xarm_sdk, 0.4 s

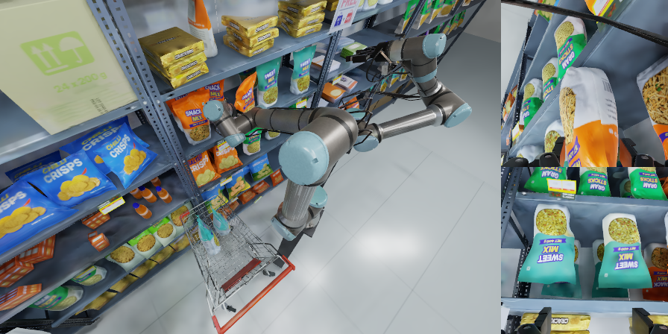R 131 -283 393, 87 -25 -42, 28 96 -1, 79. L 525 118 175, 23 -75 -62, 97 19 14, 57. Camera 5 788 844, 32 -50 -81, -84 -54 0
right.set_servo_cartesian([130.6, -283.3, 393.4, -179.1, 64.9, 164.7])
right.set_gripper_position(771)
left.set_servo_cartesian([524.6, 117.6, 175.1, 167.5, 50.9, 91.4])
left.set_gripper_position(549)

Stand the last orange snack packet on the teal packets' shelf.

right.set_servo_cartesian([130.6, -283.3, 393.2, -179.1, 64.9, 164.7])
right.set_gripper_position(776)
left.set_servo_cartesian([481.4, 61.6, 84.1, 158.8, 52.0, 116.8])
left.set_gripper_position(547)
